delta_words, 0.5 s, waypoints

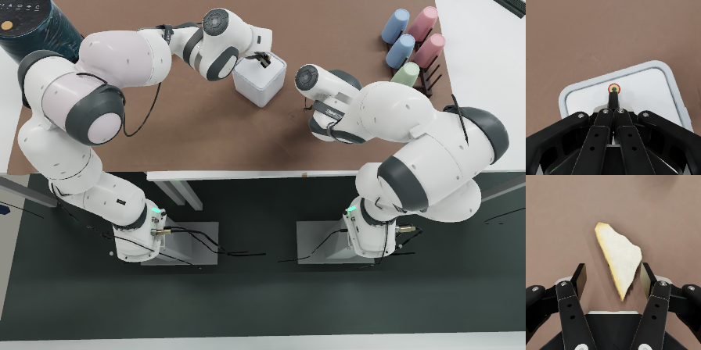R 269 1064 625, 45 84 31, 56 1 -83, 64. L 8 980 738, 36 86 36, 57 11 -81, 0. Camera 1122, 0 95 31, 100 0 0

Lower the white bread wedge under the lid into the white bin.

R down 26 near 12 tipnear 1 cw 1 close 1 L right 8 down 23 away 6 tipnear 1 tipright 1
